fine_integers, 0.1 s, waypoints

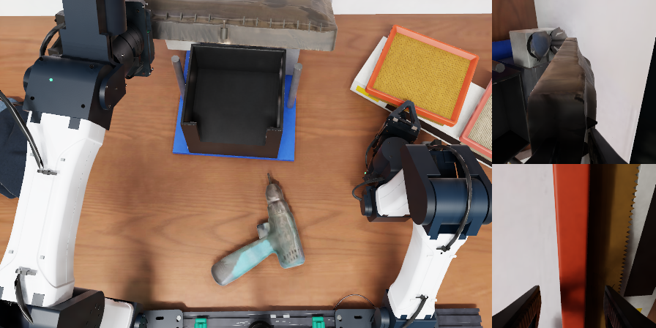R 444 -326 84, 89 -45 -9, -8 6 -100, 42. L 444 187 380, 82 -5 -57, 57 -4 82, 20. Camera 20 31 898, 35 -1 -94, -1 -100 1
44431,-32621,8414,-9852,16357,-14722,4162,44410,18687,38039,16857,15801,8348,1960

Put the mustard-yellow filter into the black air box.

45433,-33429,8339,-9944,16200,-14743,4204,44365,18654,37671,16902,15711,8189,1408
